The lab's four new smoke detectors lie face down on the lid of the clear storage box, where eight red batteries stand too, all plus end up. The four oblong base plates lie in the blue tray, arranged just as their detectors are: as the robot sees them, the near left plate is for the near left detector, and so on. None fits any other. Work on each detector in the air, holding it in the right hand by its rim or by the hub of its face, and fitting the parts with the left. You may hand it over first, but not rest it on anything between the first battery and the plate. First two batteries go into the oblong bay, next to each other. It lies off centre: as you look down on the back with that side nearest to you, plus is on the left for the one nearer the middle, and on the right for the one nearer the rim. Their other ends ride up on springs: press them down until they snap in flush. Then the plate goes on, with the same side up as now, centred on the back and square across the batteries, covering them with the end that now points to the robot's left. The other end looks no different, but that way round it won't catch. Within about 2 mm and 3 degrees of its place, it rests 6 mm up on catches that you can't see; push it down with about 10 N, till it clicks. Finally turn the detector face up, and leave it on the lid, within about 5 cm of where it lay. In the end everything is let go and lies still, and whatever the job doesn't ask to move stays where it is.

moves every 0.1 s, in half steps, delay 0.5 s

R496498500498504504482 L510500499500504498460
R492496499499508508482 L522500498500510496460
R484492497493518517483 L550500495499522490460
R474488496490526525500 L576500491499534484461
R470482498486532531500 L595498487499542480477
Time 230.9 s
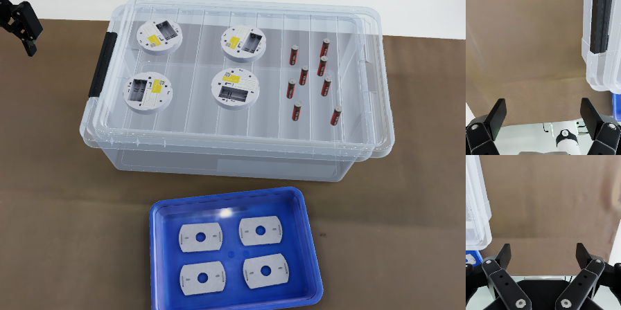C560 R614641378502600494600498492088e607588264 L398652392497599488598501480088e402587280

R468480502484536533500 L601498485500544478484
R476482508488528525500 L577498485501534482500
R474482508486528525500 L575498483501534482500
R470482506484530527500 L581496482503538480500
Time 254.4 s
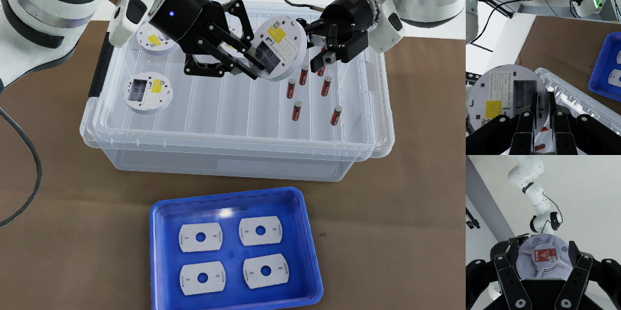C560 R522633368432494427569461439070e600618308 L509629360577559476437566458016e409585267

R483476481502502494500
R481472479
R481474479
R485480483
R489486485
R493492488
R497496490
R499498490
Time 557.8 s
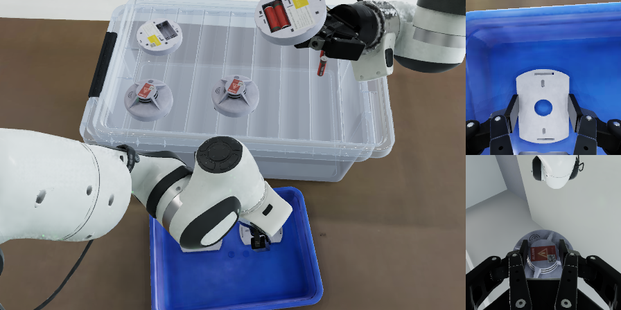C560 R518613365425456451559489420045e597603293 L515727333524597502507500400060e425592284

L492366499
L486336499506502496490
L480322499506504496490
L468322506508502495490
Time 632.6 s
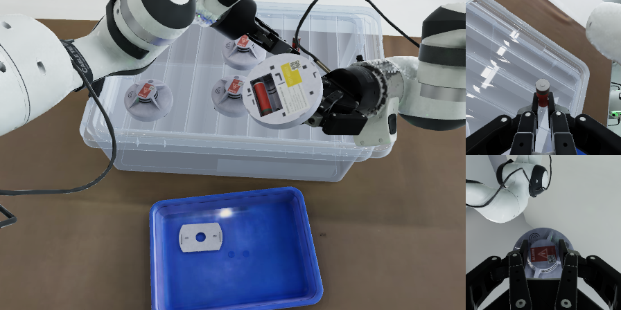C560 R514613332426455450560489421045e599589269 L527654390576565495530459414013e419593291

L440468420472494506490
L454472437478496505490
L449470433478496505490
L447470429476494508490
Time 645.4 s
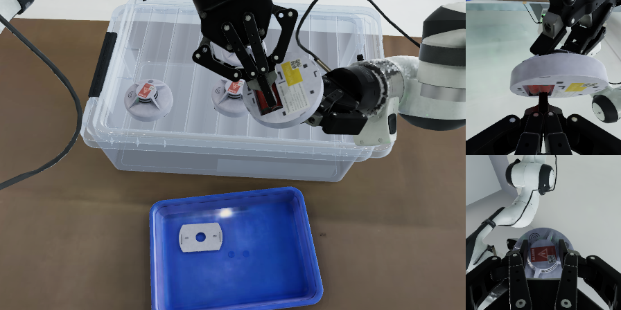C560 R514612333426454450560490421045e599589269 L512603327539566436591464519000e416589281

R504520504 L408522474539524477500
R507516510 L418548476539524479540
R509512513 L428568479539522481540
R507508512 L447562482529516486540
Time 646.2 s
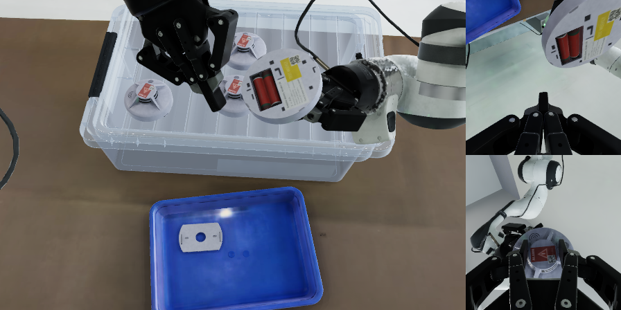C560 R514613334426454451560488421045e598590269 L495602324542573447581443487007e408585265

R506502526 L464574494531518488509
R506500524 L470564496529516490500
R506500524 L476568498529516490500
R506500526 L480572499533518490500
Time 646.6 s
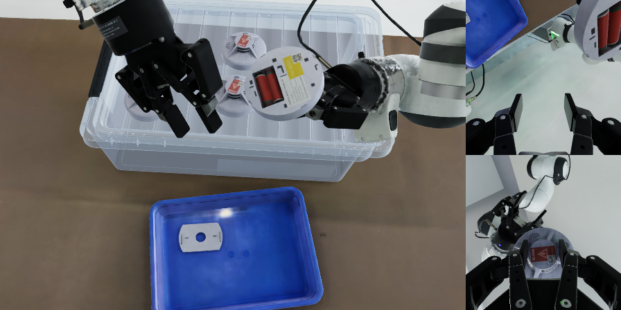C560 R515613336425454452559488420045e598590271 L490613322544577453574440471060e405584253

R506498524 L484562501530516492500
R506498526 L486568499532518492500
R508498528 L490570501534522494500
R506498528 L492562501532520494500
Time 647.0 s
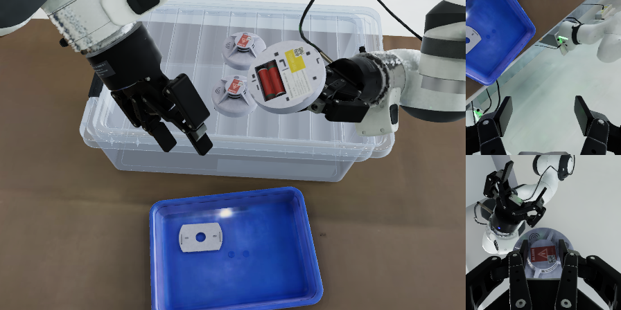C560 R515614338425455451559488420045e597591273 L486626322545579459566440456076e402585245

R506496530 L492564501532520494500
R506496530 L492568501534522494500
R506494528 L492558501532520496500
R506494530 L492562501532520496500
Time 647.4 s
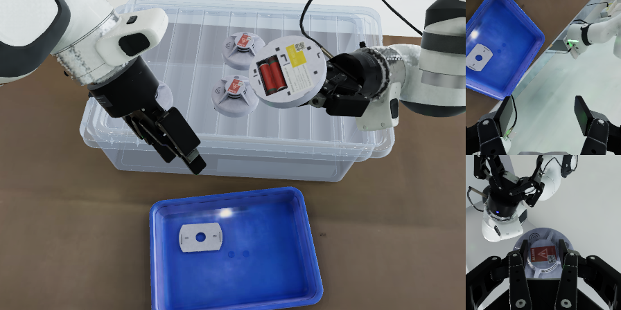C560 R516614341425455451560488421045e597592275 L484640324547582467557444440076e401586238

R506494532 L494564502534522496500
R506494530 L494554502532520496500
R506494530 L496558502532522496500
R506494530 L498560504534522496500
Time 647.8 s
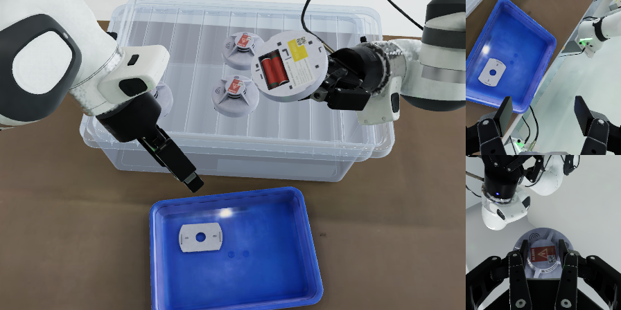C560 R517614344425456450560488421045e596593277 L483653325547584474547451426076e399587235

R506494528 L502550504530520496500
R504492526 L504554502530522496500
R504492522 L506556504532524494500
R503492518 L510546503528520494500
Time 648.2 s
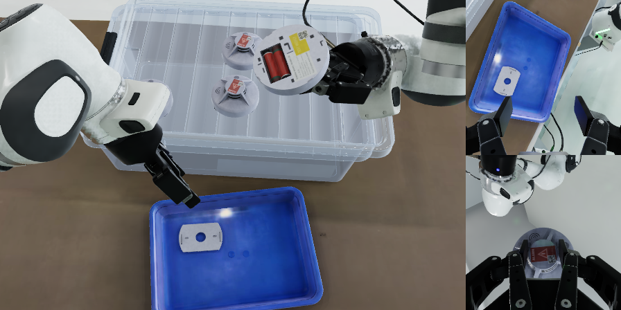C560 R518614346425456450560488421045e595594279 L481664326547586481538461417076e398588233

R503492516 L512550503528520494500
R503492514 L514554505530522494500
R503492512 L517546507526520494500
R501494512 L521554507522518495500
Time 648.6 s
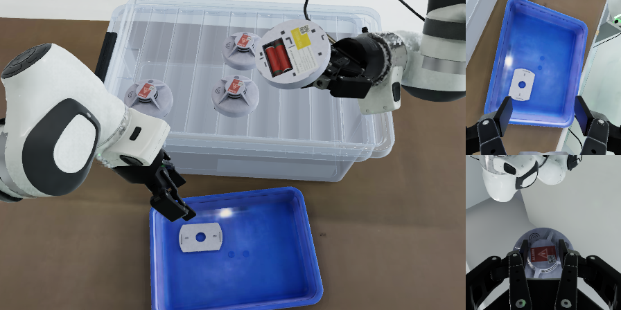C560 R518615349425456450560488421045e595595281 L479677327545589488528474407076e397588232

R501494510 L525562508518516495500
R501496510 L529558510514514495500
R500498506 L535568510508510495500
L539572511504506496500
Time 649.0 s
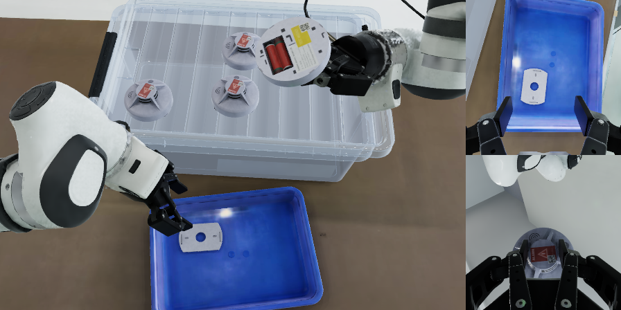C560 R518615350425456450560488421045e595595281 L478688328545589497516488402076e396588232

L541568511
R496498498 L543562511
R496498496 L543552513
R498498496 L543540513
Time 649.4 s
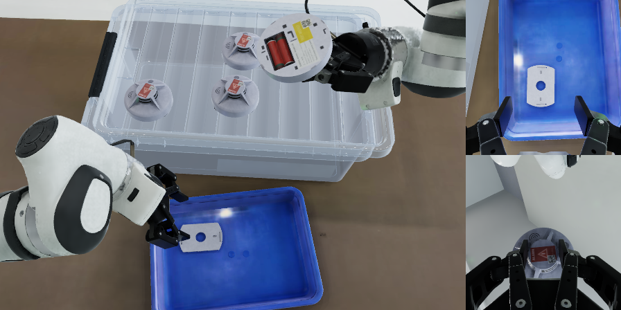C560 R519614351426455450560489421045e594596282 L477699328545589503508499400076e396587235

L543530515
L545518517498498494500
L545510519498498494500
L548506521498498494500
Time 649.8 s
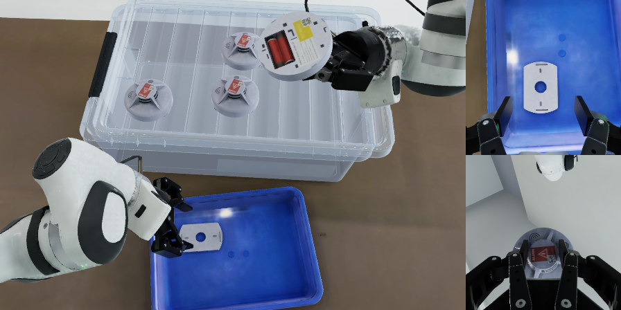C560 R519614351426455450560489421045e594596283 L477711327545589504506501400076e400585245

L548504521497500492500
L548504521497500492500
L546506521497500492500
L546504521497498492500
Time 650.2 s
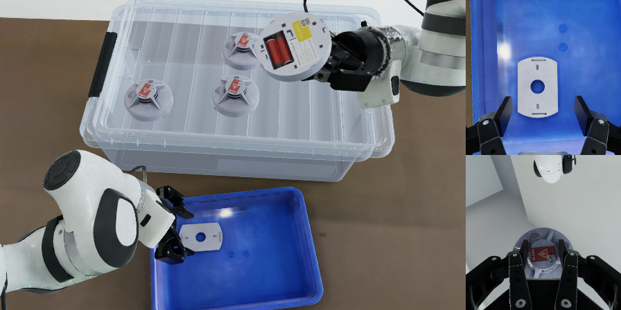C560 R518614351426455450560489421045e594596283 L477718327544590503506501400076e404584252

L546498521497498492500
L546494521498498494500
L544488521497498492500
L543486519497498492500
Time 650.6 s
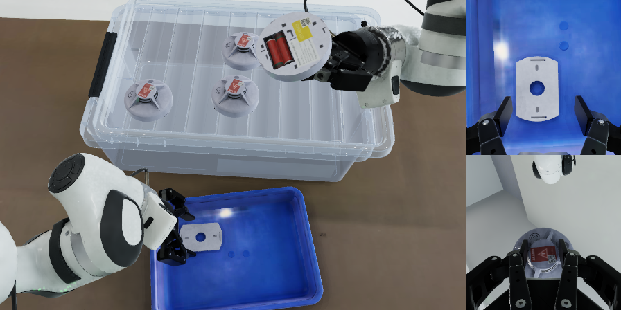C560 R519614351426455450560489421045e594596283 L478721327544590503506501400076e406584255

L543486519497498492500
L543486519497498492500
L539490517498498494500
L527494512
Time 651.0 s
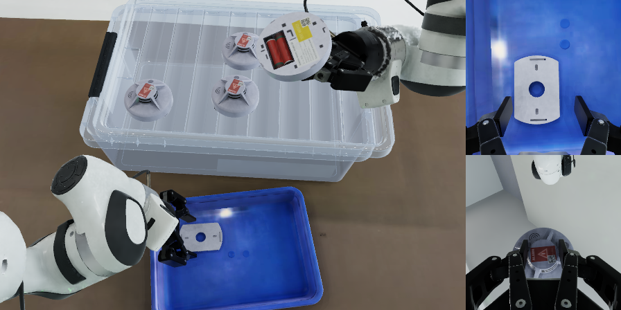C560 R519614351426455450560489421045e594596283 L478722327544590503506501400076e407584257

L517498507
L506500502
hold
L498496494
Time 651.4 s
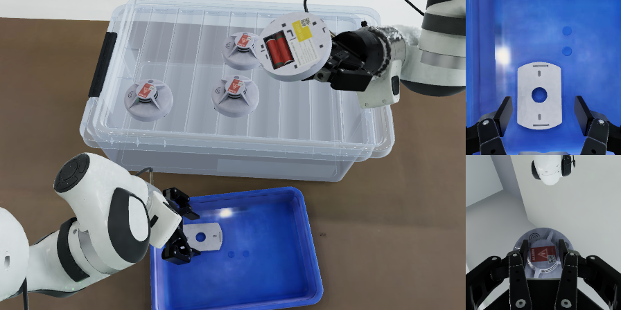C560 R519614351426455450560489421045e594596283 L481721328545589503506501400076e408584258

L498494494
L498494494
L498494494
L498494496
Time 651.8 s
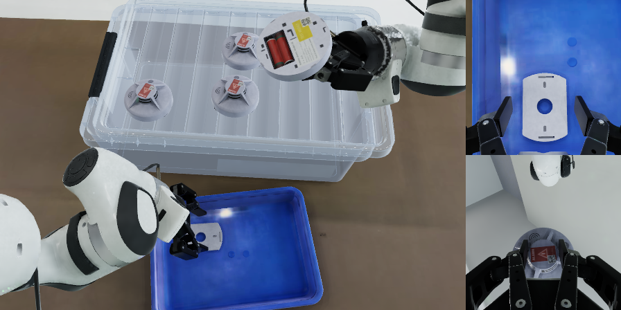C560 R519613351426455450560489421045e594596283 L484721330546589503507499400076e409585260

L496494496
L496494496
L496494496
L496500496
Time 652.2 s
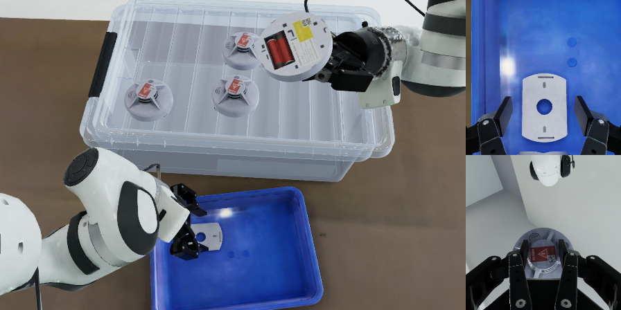C560 R519614351426455450560489421045e594596282 L484721330546589502507499400076e410585261

L496506496
L496516496
L496526496
L496532498
L494538502
L494538506
L495538508502502506500
L497534510502502506500
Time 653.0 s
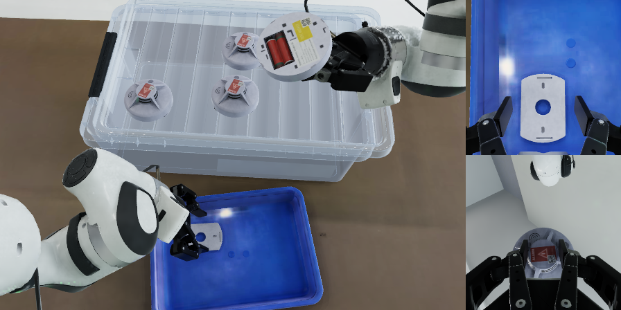C560 R519614351426455450560489421045e594596282 L484721329547588502508499400076e409585260

L499528512504502504500
L499524514
L499522514
L499522514502500506490
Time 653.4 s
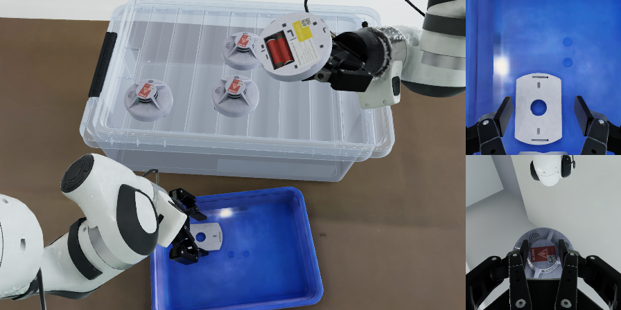C560 R519614351426455450560489421045e594596282 L484723328548588502507498400076e410585261

L499522514502500506490
L501520512502500504490
L503516510
L505508508
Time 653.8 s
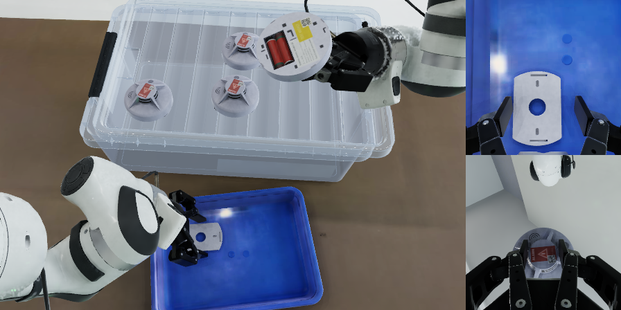C560 R519614351426455450560489421045e594596282 L484724327549587502507498400076e411585262

L502506502
L498506498
L496506496
L496506496
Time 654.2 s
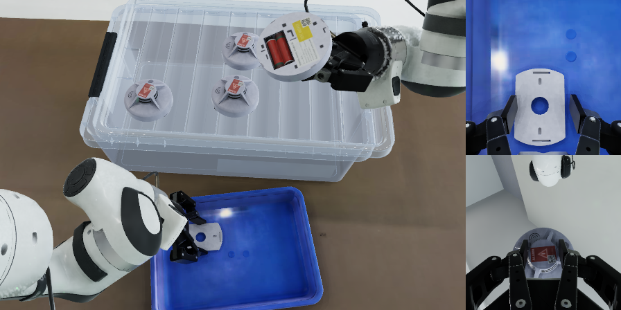C560 R519614351426455450560489421045e594596282 L483726329547588503507500400065e412585264

L496506496
L496506496498500502460
L496506496498500502460
L496506496498500502460
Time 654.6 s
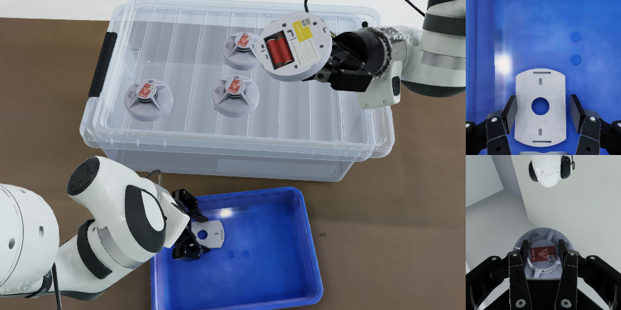C560 R519614351426455450560489421045e594596282 L484726330547588504507500400065e413585265

L493506484496502502460
L500500500500500500468
L500500500500500500475
L500498500500500500480
L500498500500500500480
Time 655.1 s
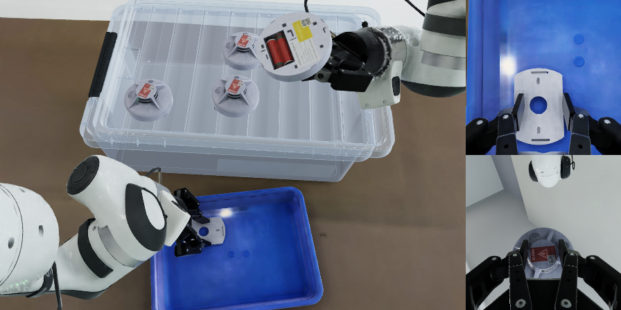C560 R519614351426455450560489421045e594596282 L485725331548588505507502400041e413585265

L500498500500500500480
hold
hold
hold
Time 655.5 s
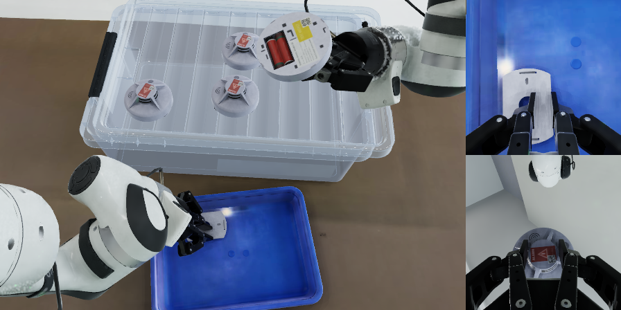C560 R519614351426455450560489421045e594596282 L485725331548588505507502400021e413585265

hold
L500492500
L500486500
L500464500
L498442500
L494404500
L490366499
L482332495502498494490
L475358492504496494490
L465354484504496496490
L459354481
L459342483504496498490
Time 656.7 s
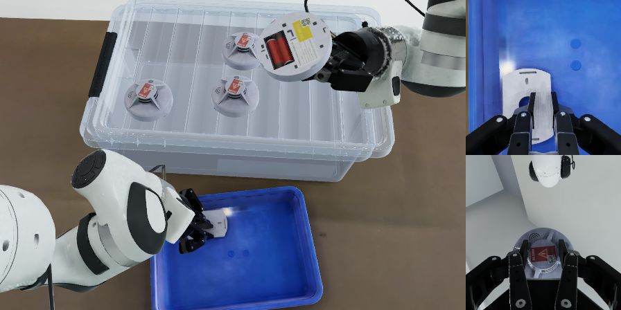C560 R519614351426455450560489421045e594596282 L486722331546589503505501400021e411585262

L463330492506492494490
L468324496507492491490
L470326498507490491490
L472330498505490492490
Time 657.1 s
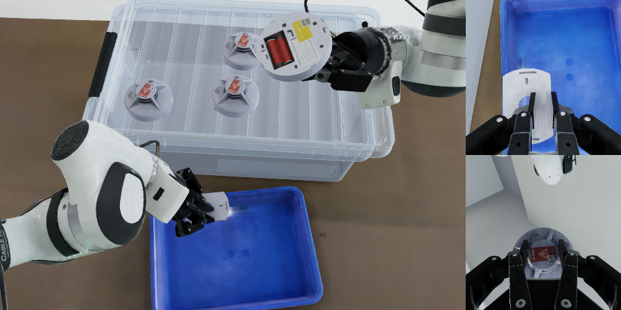C560 R519614351426455450560489421045e594596282 L486701332549587503505500400021e401585247

L472332498505490492490
L472336498505490492490
L470336498505490492490
L470338498505488492490
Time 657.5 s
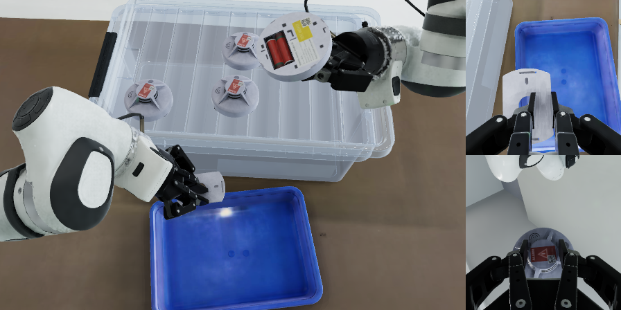C560 R519614351426455450560489421045e594596282 L485678334555583505506502400021e393588234

L470338496506488494490
L470340494504488494490
L473340492504490494490
L477342490504490494490
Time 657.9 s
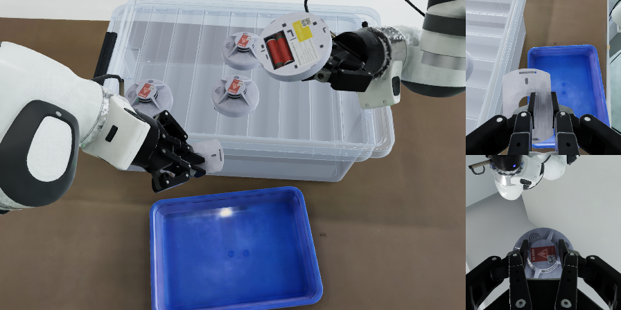C560 R519614351426455450560489421045e594596282 L486657336561579508509503400021e390591227

L483344487504488494490
L489346487504488496490
L511362489502490498490
L530378494502490500490
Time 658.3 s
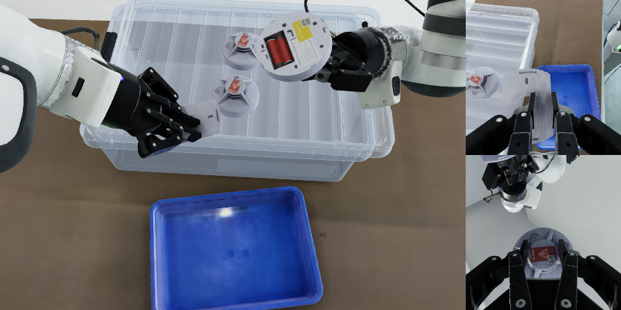C560 R519614351426455450560489421045e594596282 L486634339568573511512505401021e388592225

L554416502500492502490
L573444507498494506490
L583462508498494506490
L587470514498494506490
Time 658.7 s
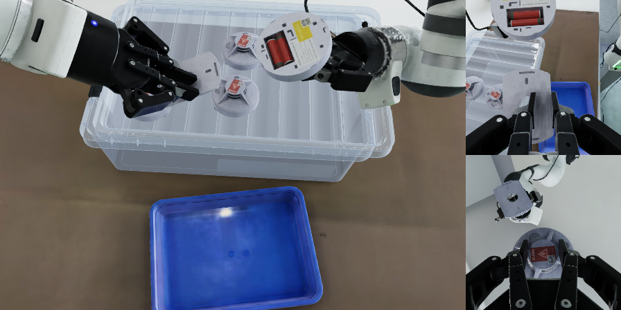C560 R519614351426455450560489421045e594596282 L487608340574566515515506401021e388592226

L587474512500494506490
L577474509500494506490
L565480506500492506490
L550486503500492506490
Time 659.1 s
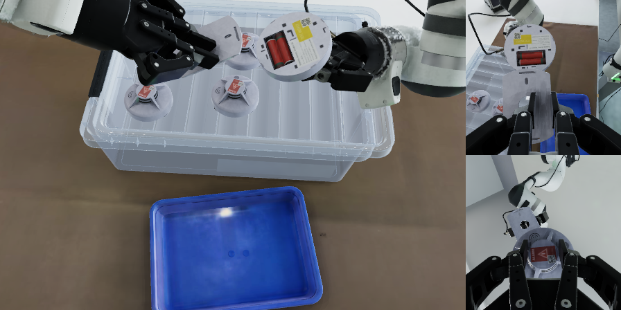C560 R519614351426455450560489421045e594596282 L495598341575565516516506401021e391590230

L536490500502492506490
L526490498502492506490
L512488493502492506490
L505488492502492506490
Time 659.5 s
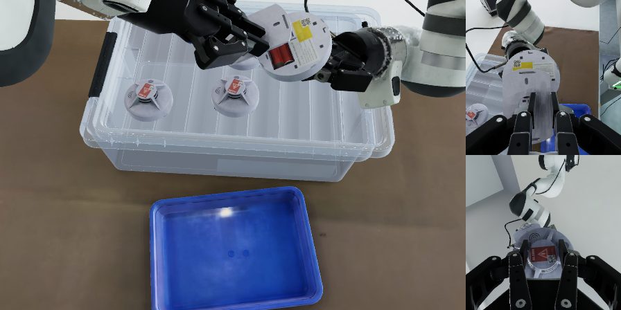C560 R519614351426455450560489421045e594596282 L510597344574565515515505401021e397587238

L503490490504492506490
L503492490504492506490
L503496488504492506490
L501494488502492506490
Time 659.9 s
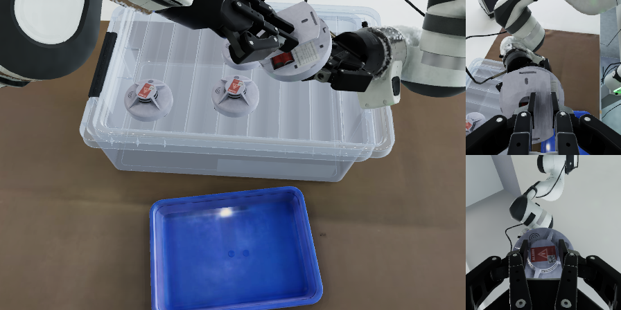C560 R519614351426455450560489421045e594596282 L517598347575565514515504401021e400585243

L497496486502492506490
L495496486502492506490
L493492484504492506490
L491490483504492506490
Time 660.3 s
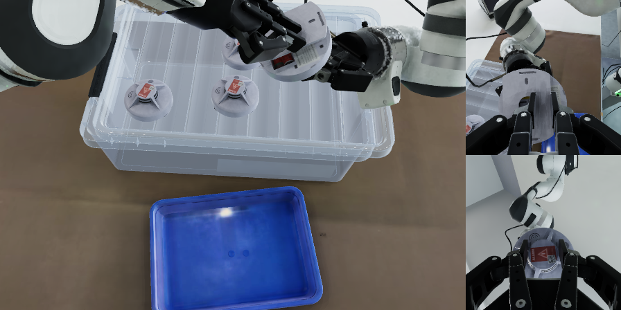C560 R519614351426455450560489421045e594596282 L520600347575565515516504401021e401585245

L491490483502494506490
L489490483502494506490
L489492483503494508490
L489490483502494506490
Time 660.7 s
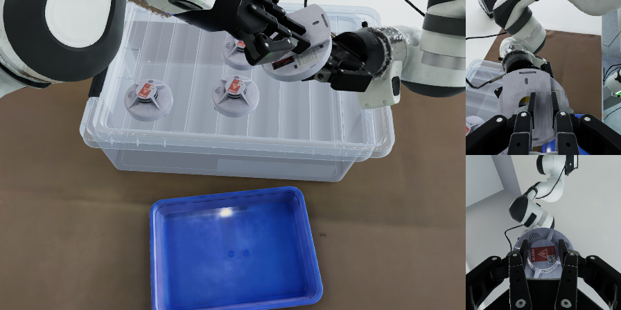C560 R519614351426455450560489421045e594596282 L521601348575565515516504401021e402585246

L489490483502494504490
L489490487
L487494493
L490502497
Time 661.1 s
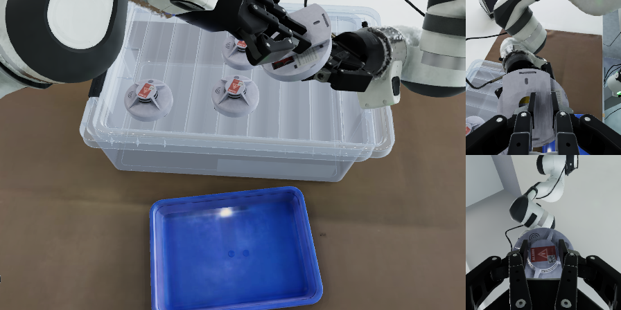C560 R519614351426455450560489421045e594596282 L521601348574565516516505401020e402585245

L492508501
L494510502
L494506502
L496502502
